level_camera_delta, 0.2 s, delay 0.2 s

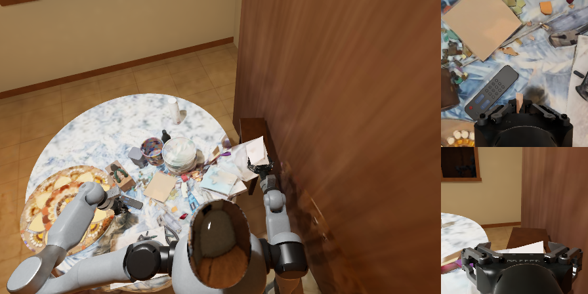R 213 1148 653, -14 24 96, 99 0 15, 102. L -476 1252 377, 20 98 8, 40 -1 -92, 12. Camera 1314, 1 85 52, 100 -1 0

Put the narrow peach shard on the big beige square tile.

L578500594500555500488
